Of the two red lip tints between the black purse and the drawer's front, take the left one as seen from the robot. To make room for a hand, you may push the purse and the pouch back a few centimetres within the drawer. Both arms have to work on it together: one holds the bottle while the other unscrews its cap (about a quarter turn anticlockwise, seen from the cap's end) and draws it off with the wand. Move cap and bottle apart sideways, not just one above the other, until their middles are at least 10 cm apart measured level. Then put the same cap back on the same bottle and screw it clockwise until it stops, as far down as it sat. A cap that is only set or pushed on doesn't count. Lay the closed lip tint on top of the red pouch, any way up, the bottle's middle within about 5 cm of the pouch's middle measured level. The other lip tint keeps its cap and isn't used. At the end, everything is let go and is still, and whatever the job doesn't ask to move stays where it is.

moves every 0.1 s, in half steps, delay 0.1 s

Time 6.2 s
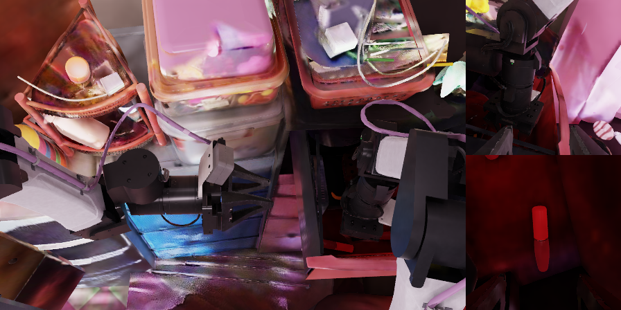C565 R558712308494598484477483404042 L516660304600505500501467406034

R507542471486480493500 L503484500
R504538473486480493500 L503484500
R504534473488482495500 L503484500
R504530473488484495500 L501484502
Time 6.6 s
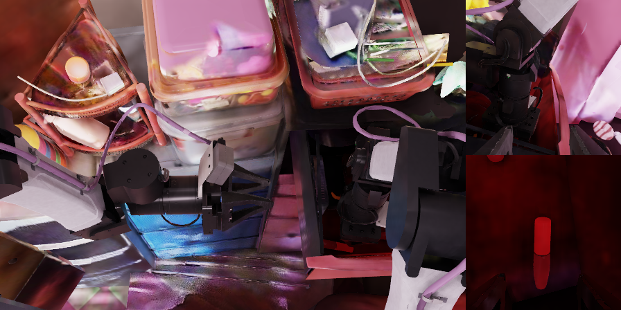C565 R558718308497598483485482403042 L516660304600505500501467406034

R504528473488486495500 L501484502
R504530471488486495500 L501484502
R501530470488488495500 L503484500
R502524469488490495500 L503484500
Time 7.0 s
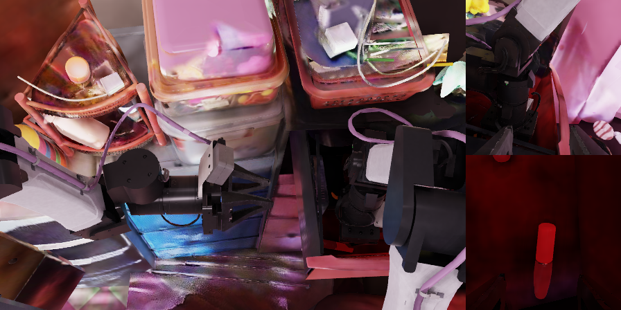C565 R558720308499599483489483402042 L516660304600505500501467406034

R502518469486492496500 L503486500
R502516469486494496500 L501488502
R501514467486494496500 L501490502
R500514469486496496500 L501490502
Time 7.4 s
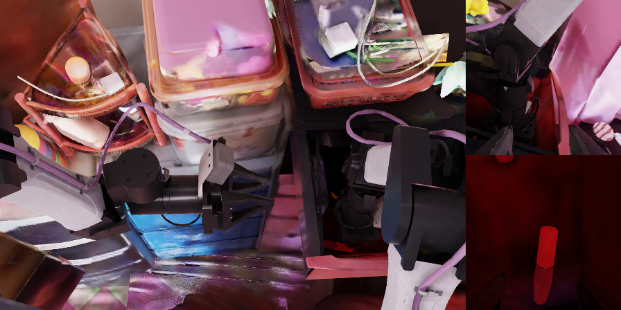C565 R559721308500599483491483402042 L516659304600505500501467406034

R501514470486496496500 L502490499
R500512469486496496500 L502490499
R500512469486496496500 L503490500
R501512470487496498500 L501490502
R501512470487496498500 L501490502
R501512470487496498500 L501490502
R501512467486498499500 L500490500
R501512467485498497500 L502490499
R501512470487498498500 L502490499
R501508473487498498500 L500490500
R501506473487498498500 L501490502
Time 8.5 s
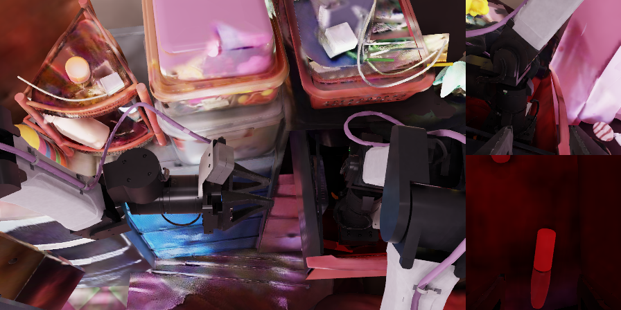C565 R559722307500598482492482402042 L516659304600504500501467406034

R499506474489498499500 L501490502
R499506474489498499500 L501490502
R499506474489498499500 L500490500
R499506474489498499500 L502490499
R499506474489498499500 L502492499
R501506476489498499500 L500492500
R499504480492498499500 L501494502
